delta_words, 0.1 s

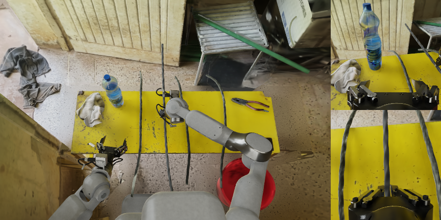R 20 1323 511, -17 95 25, 99 16 3, 12. L -206 1187 351, 10 57 81, 99 0 -12, 88. Camera 1407, 2 92 38, 100 -2 0

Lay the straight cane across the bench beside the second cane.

R left 11 down 22 away 4 tipaway 0 close 12
